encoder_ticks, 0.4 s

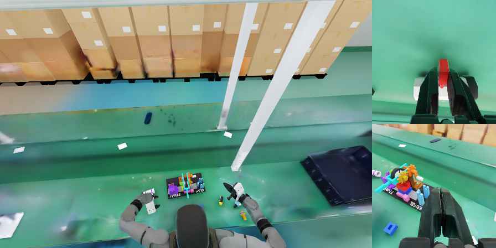R joints 55 -87 -31 -22 80 -19 26, 259 -216 229, 79 56 -25, 58 -82 -1, 0. L joints -67 74 -91 9 48 -25 -34, 276 260 18, 27 9 -96, -29 96 1, 9. Camera -47 25 1129, 66 -4 -75, -7 -100 -1
2672,1057,1700,1801,2955,1829,2345,0,1284,2891,1017,2147,2596,1759,1666,9

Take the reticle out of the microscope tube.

2672,1057,1700,1801,2955,1829,2345,0,1313,2936,1015,2046,2598,1816,1640,0
